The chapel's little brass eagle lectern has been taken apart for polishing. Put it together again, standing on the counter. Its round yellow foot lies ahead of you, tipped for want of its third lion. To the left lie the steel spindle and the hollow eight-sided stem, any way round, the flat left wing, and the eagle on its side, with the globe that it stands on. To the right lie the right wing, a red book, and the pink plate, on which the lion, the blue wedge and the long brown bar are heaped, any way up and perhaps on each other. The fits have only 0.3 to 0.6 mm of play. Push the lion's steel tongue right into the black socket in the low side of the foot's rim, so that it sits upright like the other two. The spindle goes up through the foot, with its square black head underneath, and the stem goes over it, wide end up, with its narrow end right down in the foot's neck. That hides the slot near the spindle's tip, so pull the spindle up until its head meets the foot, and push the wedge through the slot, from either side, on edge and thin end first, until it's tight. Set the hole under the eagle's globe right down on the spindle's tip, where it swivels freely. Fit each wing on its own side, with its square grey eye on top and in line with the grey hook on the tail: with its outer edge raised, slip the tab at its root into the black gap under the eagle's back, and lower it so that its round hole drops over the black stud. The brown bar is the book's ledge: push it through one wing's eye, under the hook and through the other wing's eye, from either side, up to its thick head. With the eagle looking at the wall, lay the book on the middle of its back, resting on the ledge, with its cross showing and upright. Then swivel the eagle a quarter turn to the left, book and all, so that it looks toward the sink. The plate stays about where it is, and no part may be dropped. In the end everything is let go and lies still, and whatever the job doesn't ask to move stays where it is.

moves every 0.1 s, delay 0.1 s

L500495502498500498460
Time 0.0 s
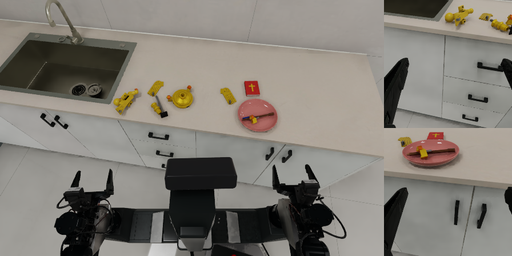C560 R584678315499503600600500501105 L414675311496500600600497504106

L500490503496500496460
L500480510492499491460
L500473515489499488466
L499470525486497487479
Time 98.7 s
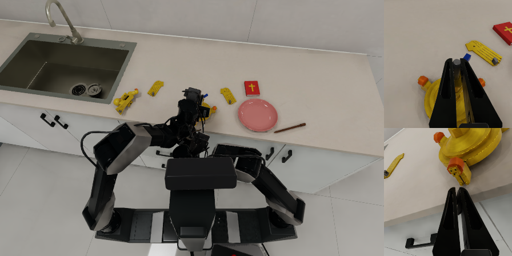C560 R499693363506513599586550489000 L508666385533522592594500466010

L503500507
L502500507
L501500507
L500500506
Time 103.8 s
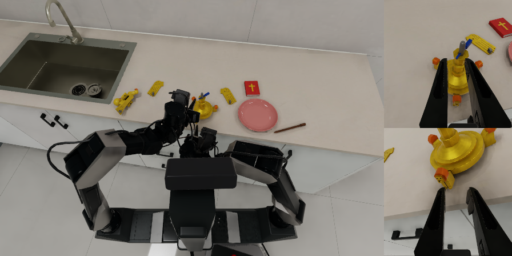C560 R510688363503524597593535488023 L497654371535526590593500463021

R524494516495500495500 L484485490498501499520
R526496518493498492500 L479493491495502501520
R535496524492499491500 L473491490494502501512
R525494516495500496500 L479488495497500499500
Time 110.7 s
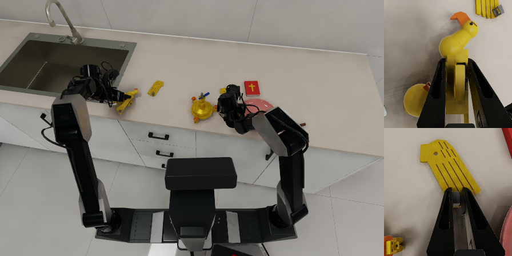C560 R541694399507549587600501491007 L426689403550573546584471454024

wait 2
R500497500 L500496500
R500493500 L500492500
R499482498501500499495 L503483499500500498490
R498472496 L506473500502500497490
R495460489507500495495 L519466499504499492490
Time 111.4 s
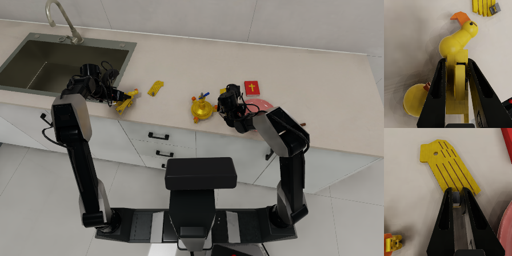C560 R542692398508552585600498491007 L426687402552574543583467455024

R491450483513499492495 L530463497504498488490
R486448474515498490495 L541463493505499484490
R487451469515499488495 L545465491505498482490
R486451468516499488495 L547466488505498481490
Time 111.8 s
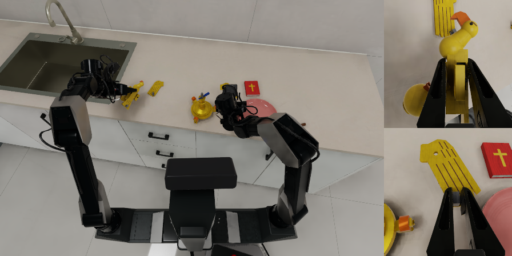C560 R539675389515534593598484491007 L440674401564559550577452458024

R486451467516498488495 L547466488505499481490
R487452467516498488495 L547466488505499481490
R488452467516499489495 L547467488505499481490
R489459470514499491495 L543471488506499483490
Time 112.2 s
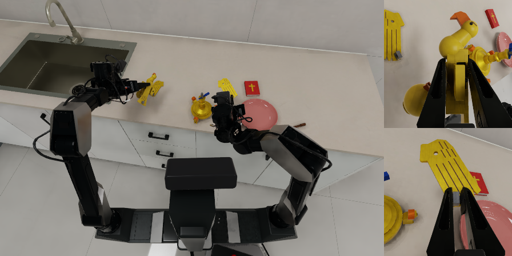C560 R534658378517511598593467487007 L458662399575537555563434458024

R491465474512499493495 L538475489505499485490
R493472479509499495495 L531481491504499488490
R496479485507500497495 L531482492504499488490
R497483488506500498495 L534481492504498486490
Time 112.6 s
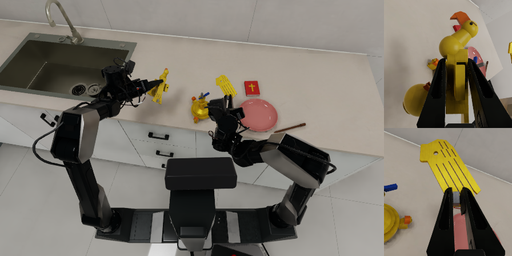C560 R531648370516497599590459484007 L471656396579520558550425457024

R498487491504500499495 L531482492505499487490
R499493495 L532484491504500487490
R501496498 L533484492503498486490
R502497499 L531485492504499488490
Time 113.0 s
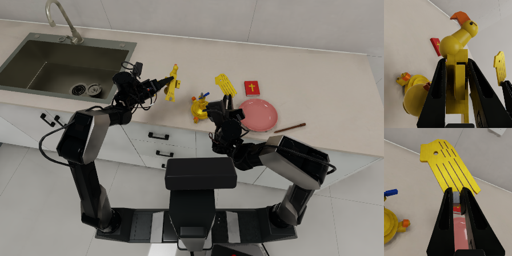C560 R531645368516494599589458483007 L483650394579503561537419455024

R502497499 L532486491504500487490
R501497499 L533483492504498485490
R501497499 L530485492503499487490
R501497499 L529487491503500489490
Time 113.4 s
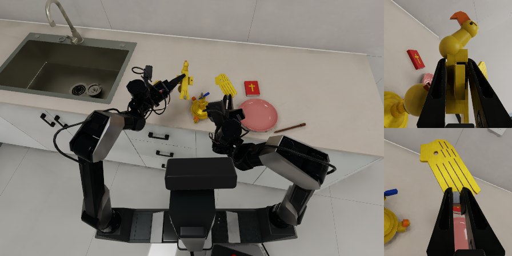C560 R531645368516494599589458483007 L495646392577487562524415453024

R501498499 L523486494503499489490
R501498499 L520486494503499490490
L518488494503499492490
L512489496503499494490
